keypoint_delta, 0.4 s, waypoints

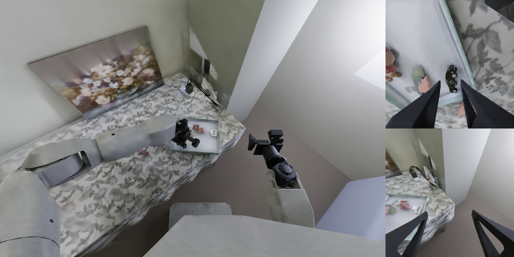R 318 576 289, 2 37 93, 100 -1 -1, 89. L -60 742 332, 1 100 -1, -50 0 -86, 41. Base. Head 0 60. Camera 795, 0 87 50, 100 0 0

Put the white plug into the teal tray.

R500500500500500500500499500 L447447506499503512511496515 B500500500
